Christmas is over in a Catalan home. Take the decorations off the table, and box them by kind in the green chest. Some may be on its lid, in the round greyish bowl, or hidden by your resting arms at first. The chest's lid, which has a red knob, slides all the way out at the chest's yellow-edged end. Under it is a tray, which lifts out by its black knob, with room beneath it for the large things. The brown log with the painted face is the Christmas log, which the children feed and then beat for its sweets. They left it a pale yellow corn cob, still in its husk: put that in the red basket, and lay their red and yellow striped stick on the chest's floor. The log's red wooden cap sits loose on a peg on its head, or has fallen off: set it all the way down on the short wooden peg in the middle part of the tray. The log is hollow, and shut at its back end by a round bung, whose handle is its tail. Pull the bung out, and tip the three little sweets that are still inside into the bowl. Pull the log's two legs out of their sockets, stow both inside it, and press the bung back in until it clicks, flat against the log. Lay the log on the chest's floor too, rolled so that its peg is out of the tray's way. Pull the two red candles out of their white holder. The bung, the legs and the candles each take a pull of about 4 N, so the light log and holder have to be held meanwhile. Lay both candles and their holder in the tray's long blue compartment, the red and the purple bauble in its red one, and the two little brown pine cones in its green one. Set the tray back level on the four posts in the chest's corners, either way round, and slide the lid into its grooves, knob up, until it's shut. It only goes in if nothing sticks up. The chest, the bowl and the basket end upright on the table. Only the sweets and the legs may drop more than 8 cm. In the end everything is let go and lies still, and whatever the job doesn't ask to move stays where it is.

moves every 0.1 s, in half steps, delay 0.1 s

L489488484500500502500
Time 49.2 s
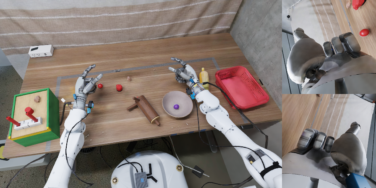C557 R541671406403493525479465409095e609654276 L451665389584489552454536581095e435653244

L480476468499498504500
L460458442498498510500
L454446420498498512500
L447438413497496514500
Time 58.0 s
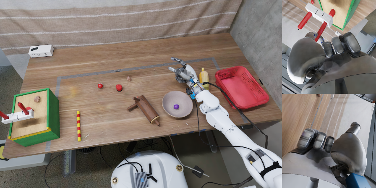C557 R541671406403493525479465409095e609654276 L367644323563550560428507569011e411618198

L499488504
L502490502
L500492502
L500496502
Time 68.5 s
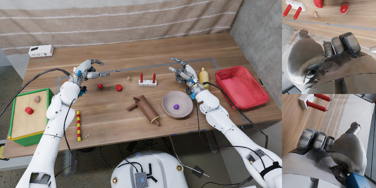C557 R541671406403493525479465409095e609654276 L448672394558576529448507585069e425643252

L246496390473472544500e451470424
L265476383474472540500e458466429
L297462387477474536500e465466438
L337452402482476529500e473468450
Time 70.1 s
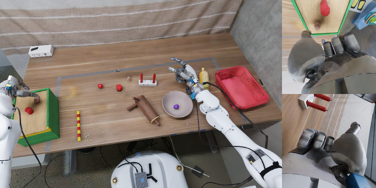C557 R541671406403493525479465409095e609654276 L375666357508599515414500551050e413635232

L507526493498470498500
L509542498500482500500
L510558502500494500500
L506554499
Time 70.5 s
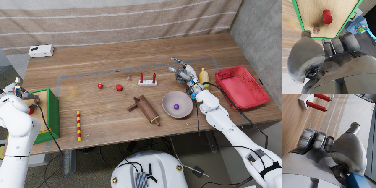C557 R541671406403493525479465409095e609654276 L375672356506598516406500535050e416639235

L502540498
L500520500500500500460
L502510498500500498460
L502504500500500500478
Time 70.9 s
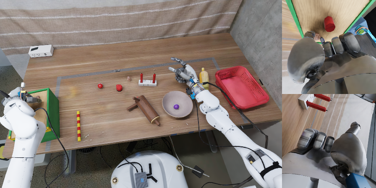C557 R541671406403493525479465409095e609654276 L375678356506599516406500534021e419641235

L502502500500500500485
L502502500500500500485
L502502500498500500485
L502496500
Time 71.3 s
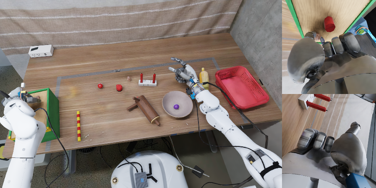C557 R541671406403493525479465409095e609654276 L375678356506598516406500534018e419641235

L502488500
L500462500
L498438502
L495412503
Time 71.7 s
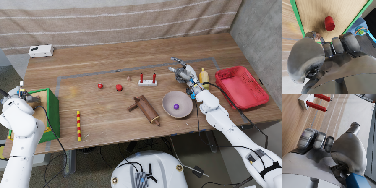C557 R541671406403493525479465409095e609654276 L376675355507599515406502534018e417640236

L495400503
L495414505
L495436503
L498468502
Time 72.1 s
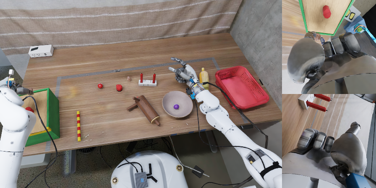C557 R541671406403493525479465409095e609654276 L376660355507599515406501535018e413634237

L498484502
L498494502
L498494500
L498496500
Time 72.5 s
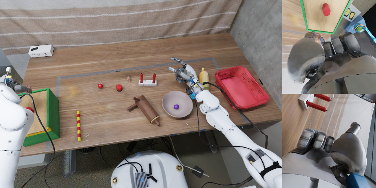C557 R541671406403493525479465409095e609654276 L376657356506599515406501534018e412632238

L498496500
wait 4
L519508510502504500490
L536518517500508500490
L557532523498514500490
L564536526500516500490
L568536529500518500490
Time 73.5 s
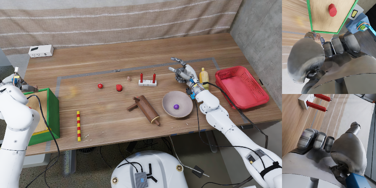C557 R541671406403493525479465409095e609654276 L383660359507599515408500540018e413634239

L544526516498512500490
L543524518498510500490
L552526524500514500490
L568538529500518500490
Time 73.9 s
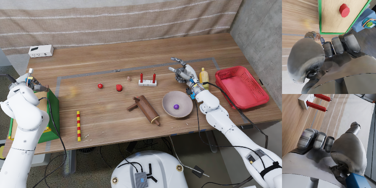C557 R541671406403493525479465409095e609654276 L392665363508599515412500548018e415637240

L546526517500510500490
L546526517498510500490
L552526524500514500490
L566536529498518500490
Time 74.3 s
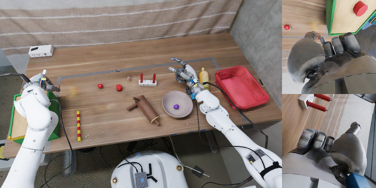C557 R541671406403493525479465409095e609654276 L402670367508599514417499555018e418639241

L543526518498510500490
L543524518500510500490
L552528524500514500490
L568538527498518500490
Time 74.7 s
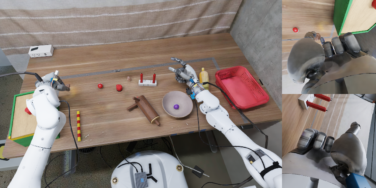C557 R541671406403493525479465409095e609654276 L411674372509599513422499562018e420641244

L543526518498510500490
L543524518500510500490
L552528524500514500490
L568536527498518500490
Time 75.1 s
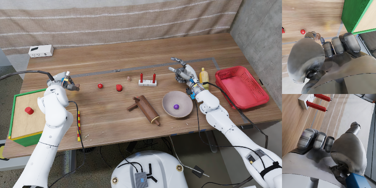C557 R541671406403493525479465409095e609654276 L421679376510599511427499569018e422643246

L544524516498510500490
L543522518500510500490
L554528524500514500490
L570536527500516500490
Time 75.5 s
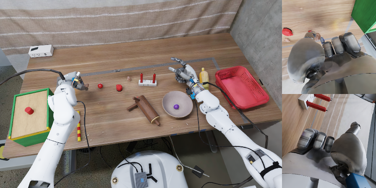C557 R541671406403493525479465409095e609654276 L430684380511599510433500575018e425645249

L545524519500510500490
L543524518498512500490
L552528524500514500490
L568534527500516500490
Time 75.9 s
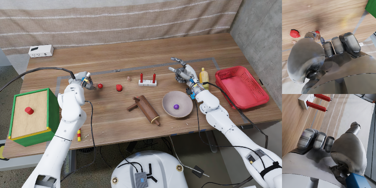C557 R541671406403493525479465409095e609654276 L439689384511599509440500580018e428646253

L546524517498510500490
L536532515498510500490
L539546518500510500490
L546552515498510500490
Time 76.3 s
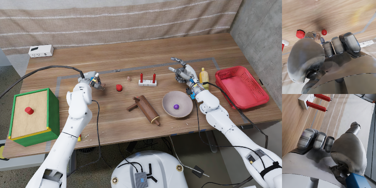C557 R541671406403493525479465409095e609654276 L448695389512599508447500585018e432647257

L529558507498506500490
L511562504
L507554497
L507538495
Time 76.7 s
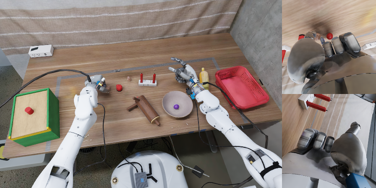C557 R541671406403493525479465409095e609654276 L452705390512599507449500586018e435648259

L506516499500502500535
L504506499500502500535
L506502499500502500526
L504504499500500500505
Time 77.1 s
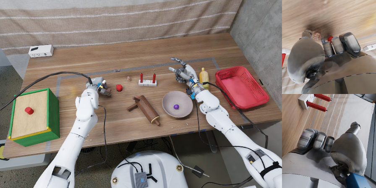C557 R541671406403493525479465409095e609654276 L453708390512599507450500586046e436649259

L504504499
L504502499
L504502499
L504464499
L502426500
L497400506502500500523
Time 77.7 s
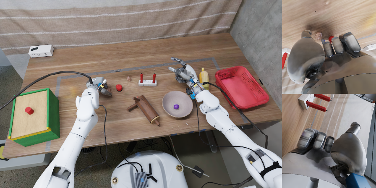C557 R541671406403493525479465409095e609654276 L454705389512599506450501587047e435649259

L493396507502500500523
L495398505502500500511
L495398505
L497434506
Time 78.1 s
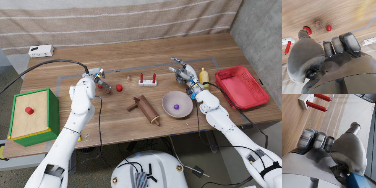C557 R541671406403493525479465409095e609654276 L454687389512599505450501587070e432645260

L497470506
L496498499
L496500499
L496500499
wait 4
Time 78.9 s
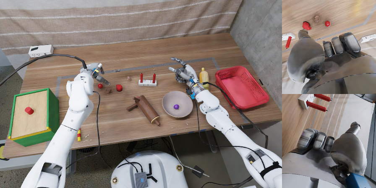C557 R541671406403493525479465409095e609654276 L453681390512599507450500587070e430644261

hold
L496496499e500502498
L487484502503498496500e501504494
L477468504507496495500e504508491
L459456501507492493500e507512485
L442448497508490491500e508516481
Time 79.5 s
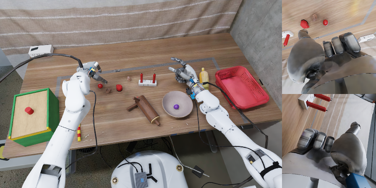C557 R541671406403493525479465409095e609654276 L449677390514599509448499585070e431645260

L418444491510486490500e509518475
L398444479510482490500e510520469
L379450463510478492500e509522463
L363458448507476493500e510522459
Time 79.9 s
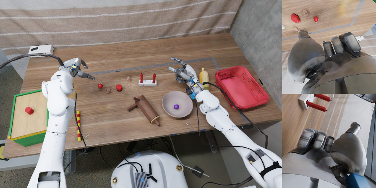C557 R541671406403493525479465409095e609654276 L433667387518597516440498580070e432648255

L352470430505472495500e510522455
L345480414505470495500e513522454
L348492400503472496500e513522452
L354504389498472498500e513518454
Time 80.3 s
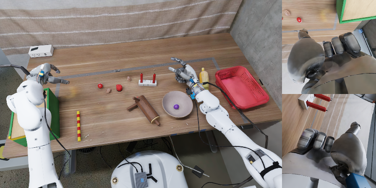C557 R541671406403493525479465409095e609654276 L405661373518596523427497568070e434652247

L367510386496472499500e510516455
L386512391496474499500e510514459
L408512404496478499500e511510465
L433512422496484499500e509508475
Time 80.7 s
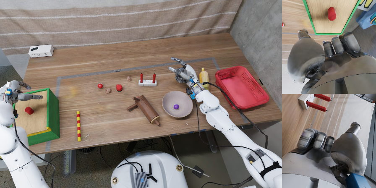C557 R541671406403493525479465409095e609654276 L380663351514596523416499553070e436655239

L462508452498490500500e505504485
L485504481e503502493
L499502496
hold
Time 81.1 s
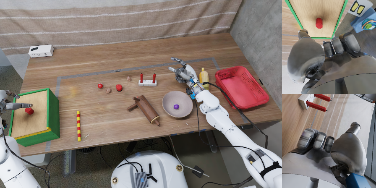C557 R541671406403493525479465409095e609654276 L373664343513597523412500548070e437656236

hold
hold
L504510501500500500467
L506520501500500500467
L514536501500500500489
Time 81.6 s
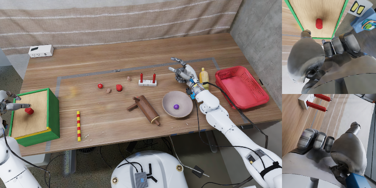C557 R541671406403493525479465409095e609654276 L373665343513597523412500548045e438657235

L518548501
L518554501
L513554498
L514542480
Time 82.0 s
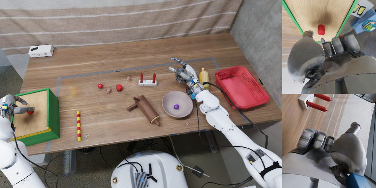C557 R541671406403493525479465409095e609654276 L375673343512596523412500548037e442659232

L517528464
L517512444
L519506430
L515504444
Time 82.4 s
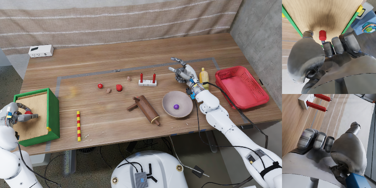C557 R541671406403493525479465409095e609654276 L379677335513596523412500548037e446660225

L515504444
L518502434
L515504442
L513504441
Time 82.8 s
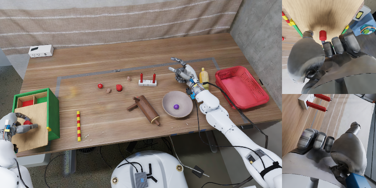C557 R541671406403493525479465409095e609654276 L382677324513596523412500548037e451661215

L518502438
L512504445
L510504455
L509502461
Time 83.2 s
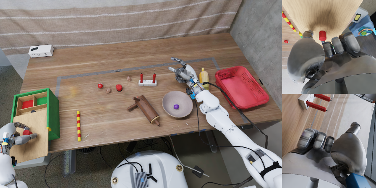C557 R541671406403493525479465409095e609654276 L385678314513597523412500548037e456660207

L508502467
L504502476
L506500481
L497502485
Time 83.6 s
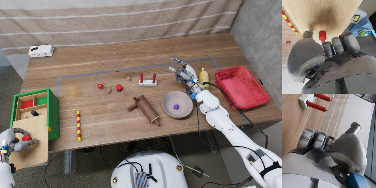C557 R541671406403493525479465409095e609654276 L386678308513597523412500548037e459660202

L488504490
L483504491
L481502492
L483502495
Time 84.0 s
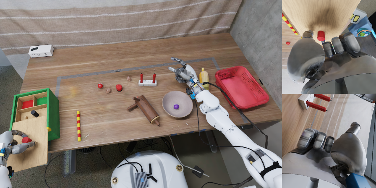C557 R541671406403493525479465409095e609654276 L385678306513597523412500548037e458659201

L485500495
L492498499
L496498501
hold
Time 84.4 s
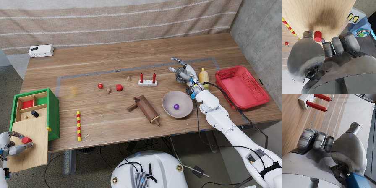C557 R541671406403493525479465409095e609654276 L383678305513597522412501548037e457659201

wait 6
L498500500
hold
L496500499500502500462
L498500500500502500462
L498500498500500500479
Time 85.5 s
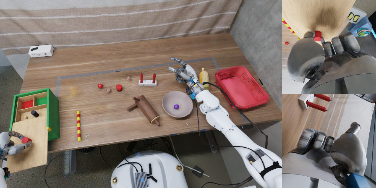C557 R541671406403493525479465409095e609654276 L382678306513597523413500549024e457659201

L498500498500500500479
L498500498500500500479
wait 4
L501500494
L502498488
L507498473
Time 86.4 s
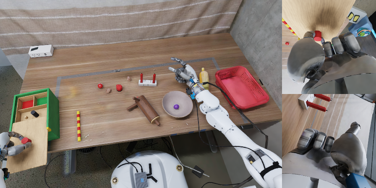C557 R541671406403493525479465409095e609654276 L382678305513597523413500549024e457658200

L512498459
L517498442
L518498438
L512500456
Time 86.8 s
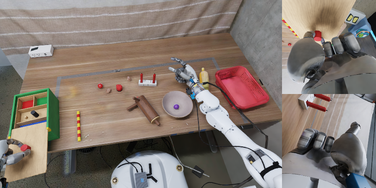C557 R541671406403493525479465409095e609654276 L385678296513596523413501549025e461657194

L511500465
L510498467
L510500467
L509500473
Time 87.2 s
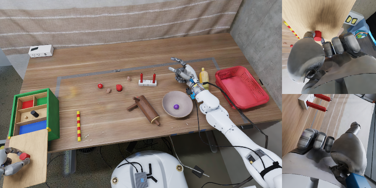C557 R541671406403493525479465409095e609654276 L387678289513597523413500549025e466654188

L508500481
L504498489
L506498491
L506498491
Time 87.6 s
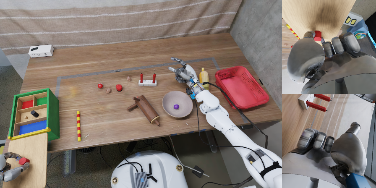C557 R541671406403493525479465409095e609654276 L388678285513597522413500549025e468653185

L506500489
L507498487
L506498489
L503498496
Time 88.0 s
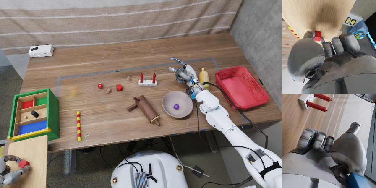C557 R541671406403493525479465409095e609654276 L389678282513597522413500549025e470652184

hold
L504498503
L504498503
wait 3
L502480509
L502458513500498500490
L501426527500494500490
